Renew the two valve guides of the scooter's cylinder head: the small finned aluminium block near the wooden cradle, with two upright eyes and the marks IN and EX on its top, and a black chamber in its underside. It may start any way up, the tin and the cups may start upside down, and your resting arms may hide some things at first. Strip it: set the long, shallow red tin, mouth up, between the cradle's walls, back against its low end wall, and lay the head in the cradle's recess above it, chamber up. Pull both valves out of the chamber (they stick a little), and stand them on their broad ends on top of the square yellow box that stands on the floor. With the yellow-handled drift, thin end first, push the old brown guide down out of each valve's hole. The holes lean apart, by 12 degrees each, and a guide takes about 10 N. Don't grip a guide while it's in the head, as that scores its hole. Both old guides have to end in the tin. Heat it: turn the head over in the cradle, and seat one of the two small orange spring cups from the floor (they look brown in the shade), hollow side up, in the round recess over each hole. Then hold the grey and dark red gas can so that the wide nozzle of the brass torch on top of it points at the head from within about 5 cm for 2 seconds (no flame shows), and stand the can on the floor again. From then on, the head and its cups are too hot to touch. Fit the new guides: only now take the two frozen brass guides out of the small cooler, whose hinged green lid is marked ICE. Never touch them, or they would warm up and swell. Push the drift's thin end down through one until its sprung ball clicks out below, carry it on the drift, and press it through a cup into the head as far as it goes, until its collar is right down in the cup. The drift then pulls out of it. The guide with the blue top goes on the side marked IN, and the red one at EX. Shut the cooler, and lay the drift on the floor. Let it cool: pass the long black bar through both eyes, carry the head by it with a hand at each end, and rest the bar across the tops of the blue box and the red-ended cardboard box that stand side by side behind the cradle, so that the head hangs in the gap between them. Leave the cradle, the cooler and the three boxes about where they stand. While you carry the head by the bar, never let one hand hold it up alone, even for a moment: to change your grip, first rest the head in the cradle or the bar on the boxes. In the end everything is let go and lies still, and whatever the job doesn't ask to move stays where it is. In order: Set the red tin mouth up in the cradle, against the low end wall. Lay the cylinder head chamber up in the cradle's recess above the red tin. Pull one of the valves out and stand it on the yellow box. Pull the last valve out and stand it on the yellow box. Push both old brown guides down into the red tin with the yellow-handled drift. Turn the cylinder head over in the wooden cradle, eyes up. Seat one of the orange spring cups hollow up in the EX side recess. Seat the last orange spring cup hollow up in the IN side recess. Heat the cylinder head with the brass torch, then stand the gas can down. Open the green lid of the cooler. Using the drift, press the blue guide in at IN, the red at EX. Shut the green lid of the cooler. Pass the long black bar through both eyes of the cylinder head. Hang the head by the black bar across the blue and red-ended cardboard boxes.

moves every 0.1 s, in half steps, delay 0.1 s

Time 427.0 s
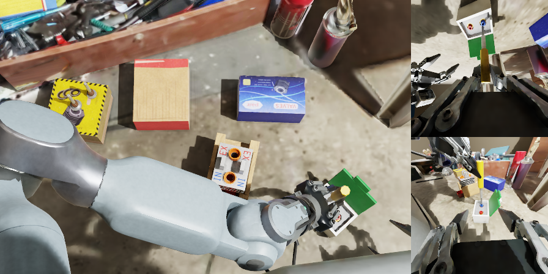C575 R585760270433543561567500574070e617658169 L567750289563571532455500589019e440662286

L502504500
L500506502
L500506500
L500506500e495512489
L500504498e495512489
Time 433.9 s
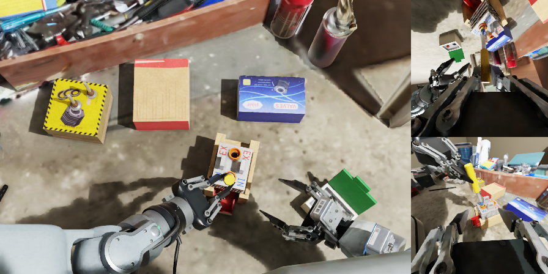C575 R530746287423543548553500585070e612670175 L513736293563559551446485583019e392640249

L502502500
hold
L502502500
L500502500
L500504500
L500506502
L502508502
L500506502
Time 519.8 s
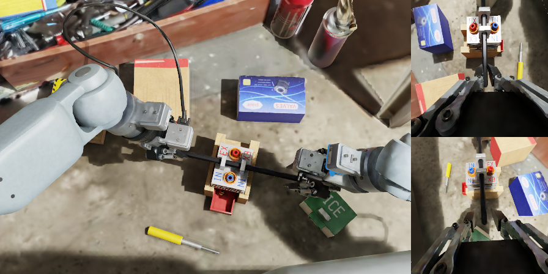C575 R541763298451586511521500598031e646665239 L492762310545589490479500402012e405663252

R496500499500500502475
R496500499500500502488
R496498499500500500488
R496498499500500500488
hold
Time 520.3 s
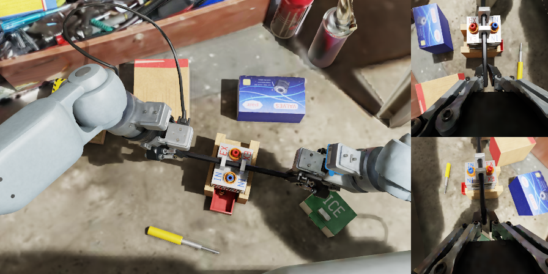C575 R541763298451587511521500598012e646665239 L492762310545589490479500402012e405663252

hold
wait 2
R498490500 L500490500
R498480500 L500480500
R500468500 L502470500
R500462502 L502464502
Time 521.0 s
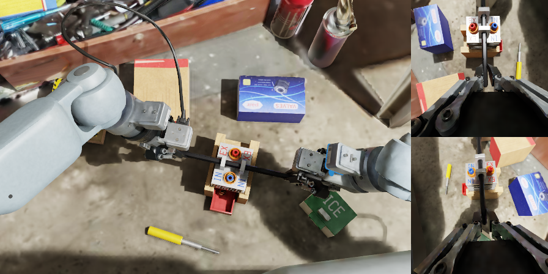C575 R541761298451587510521500598012e646665239 L491760310544589490479499402012e404662252

R498460516 L498462512
R494460527500498500490 L497462522500498500490
R493474551502494500490e494500544 L492474543502494500490
R491486567502494500490e487508553 L490486557502494500490
R488496573500494500490 L488496559500494500490
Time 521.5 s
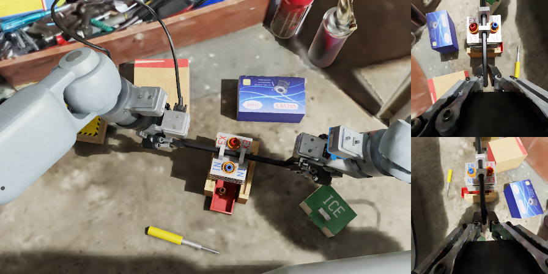C575 R540754304451587509519501598012e646664244 L490753315544589491481499402012e404660254

R485498575502494500490 L485498561500492498490
R487498577502492500490 L487496563500492498490
R487496579502492500490 L487496565500492500490
R492496559 L491494549
R490496557500496500490 L491494549502494498490
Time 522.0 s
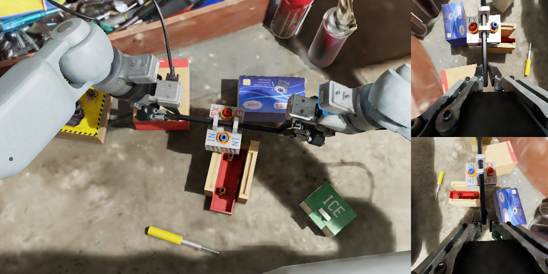C575 R537754323450587506513500599012e638668258 L486753330545589494488499401012e408661261

R489500565500494500490 L489498553500494498490
R489498563502494500490 L491494551500494500490
R491496565502494500490 L490494553500494500490
R488498569500494500490 L490496557500492498490
R489496561 L491494551502494498490
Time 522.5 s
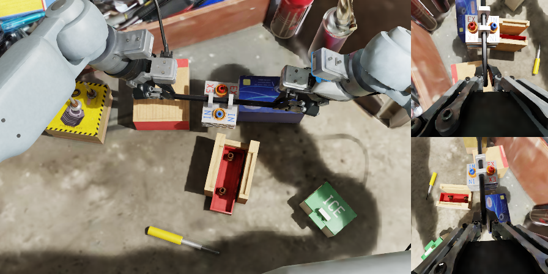C575 R535754335450587503507500600012e632670267 L484754340545589495492499400012e412661266

R491502551500496500490 L492500543502494498490
R494510546 L495506538
R494512542500496500490 L495508534500496500490
R495508534 L498506528
R497504524 L499502520
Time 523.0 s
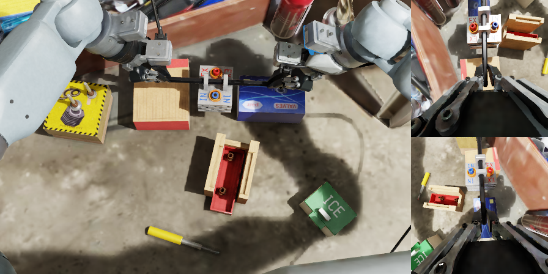C575 R532756346450586502504500600013e625672275 L482756349545589498496499400012e417661270

R499508510 L501506510
R499512504 L501510504
R500514502 L502512502
R500516500 L502514500
R500516500 L504516501
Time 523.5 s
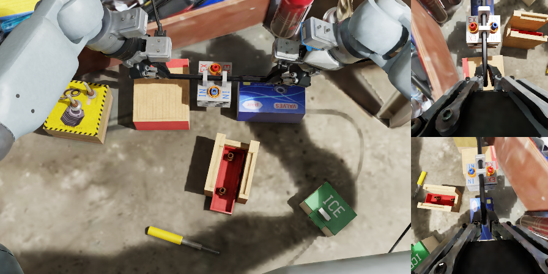C575 R532759349450586502503500600012e623672277 L481758351545589498497500400012e419662272

R500516500 L504516501
R500510500 L502510500
R500504500 L502504498
hold
hold
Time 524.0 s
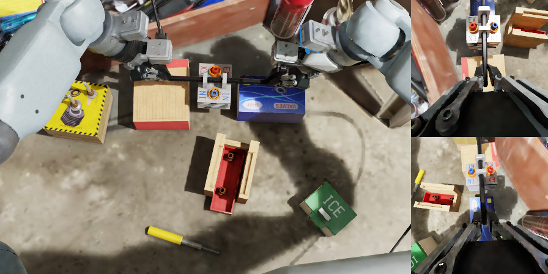C575 R532761349450587502503500600012e622673277 L481760351545589498497499400012e421663273

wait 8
R500518500 L502518500
R500538500 L502536500
R498550498 L500550498
R499548496 L501548496
R499540496 L501540496
R499524496 L501524496
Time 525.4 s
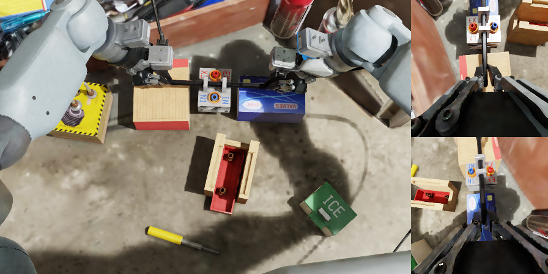C575 R532770349450587502504500600012e619675277 L481769352545589499496500400012e424665274

R498520498 L501518496
R498520500 L500518498
R498522498 L500520498
R499520496 L503520496
R501518496 L502518498
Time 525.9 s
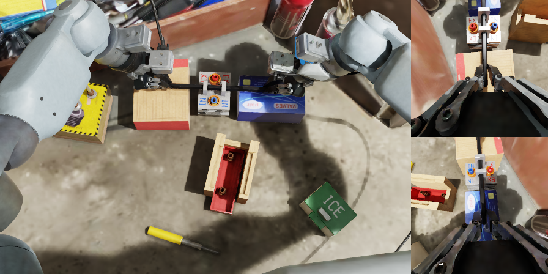C575 R532774349450586502504500600012e617677277 L481773352545589499497500400012e427667274

R499518496 L501518496
R498516498 L500516498
R496512497 L500512498
R498506498 L500506498
R498504498 L500504498
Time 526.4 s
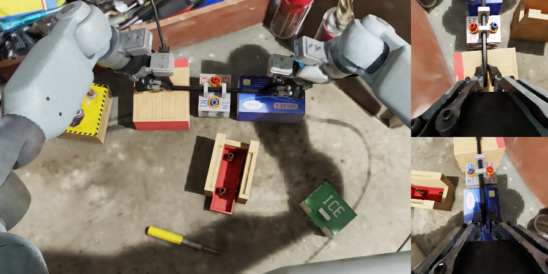C575 R532777349450587502504500600012e615678278 L482776352545589498497500400012e429668275

R498502498
R498502498
R498502498
R498502498
R498502498
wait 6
R498500498500500500514 L500500498500500500515
R498500498500500500514 L500500498500500500515
R498500498500500500512 L500500500500500500513
R508504499500500498505 L490504501
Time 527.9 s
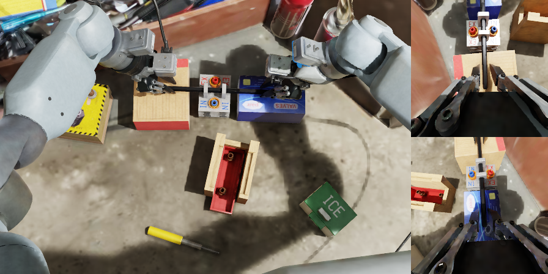C575 R530777349449586502503500600025e615678277 L483776352546589498496500400025e429668275

R512504502 L488504500
R512504502 L492502499
R510504501 L494500499
R510480501 L498476500
R508456499 L502454498
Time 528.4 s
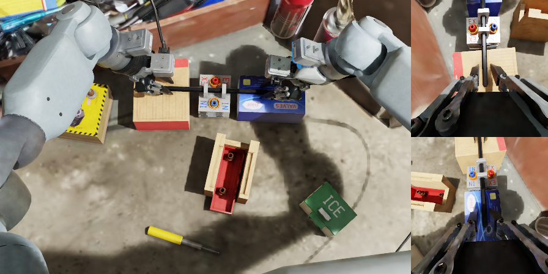C575 R531777348450586502503500600026e616677277 L481776351545589498497499400026e428668274

R500428488 L506430489
R491414479 L509418479
R493408467501498504510 L512410469502502498510
R493408461499498504510 L515406466502502498510
R491440477500498502507 L515440480502502498508
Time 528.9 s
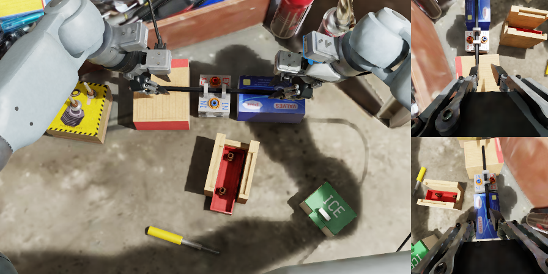C575 R534760343451587501504501600031e625673274 L481760346545589498498499400031e417663269

R491474493 L511474493
R492494499 L506496499
R496496499
R496496499
R496496501
R496496501
R496496501
R496496501
R496496501
hold
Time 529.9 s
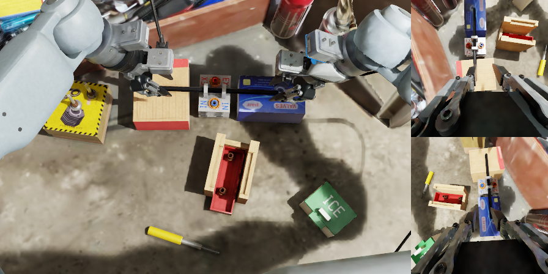C575 R533755341450587501503501600035e628671273 L483754344545589498497499400036e413661266

hold
hold
hold
hold
hold
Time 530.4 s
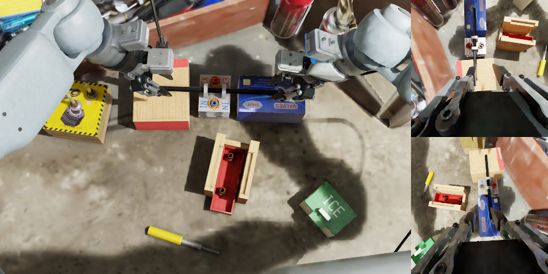C575 R533755341450587501503500600035e628671273 L483754344545589498497500400036e413661267

hold
hold
hold
hold
hold
